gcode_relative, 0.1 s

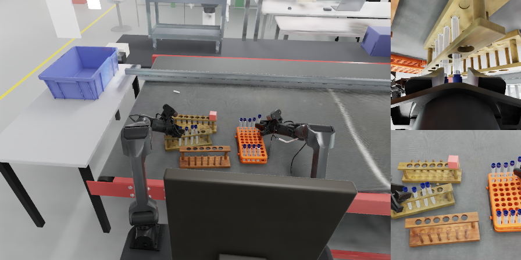R 551 -225 79, 70 64 -31, -67 74 0, 11. L 468 189 116, 51 -63 -58, 78 63 0, 36. Camera -548 135 927, 78 -2 -63, -2 -100 0

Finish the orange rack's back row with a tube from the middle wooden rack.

T1 G91 G1 X0.3 Y-0.2 Z-2.3 A0.0 B0.0 C0.0 S3.1
T2 G91 G1 X-0.4 Y-0.8 Z0.2 A-0.1 B0.0 C-0.1 S36.5
